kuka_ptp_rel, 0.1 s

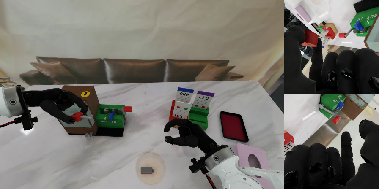R joints -30 -30 -26 -110 24 -7 -57, 402 -94 203, 7 100 -2, -98 8 18, 21, tips -3 -143 183, 5 -169 176, -8 -135 90, 7 -131 85, 13 -128 73. L joints 78 -53 -90 -95 6 -24 -56, 423 186 274, -51 -73 -45, 86 -42 -30, 22, tips -21 142 180, -21 171 172, -19 137 89, -7 134 78, 6 123 69. Camera 169 -13 617, 71 0 -70, -1 -100 -1

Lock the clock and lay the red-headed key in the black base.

R: PTP_REL {A1 -2.82, A2 -2.45, A3 1.39, A4 0.22, A5 3.32, A6 -4.38, A7 -3.05}
R: GRIP(24.0)
L: PTP_REL {A1 3.61, A2 -3.43, A3 -0.67, A4 -0.65, A5 -1.39, A6 2.28, A7 2.96}
L: GRIP(15.1)
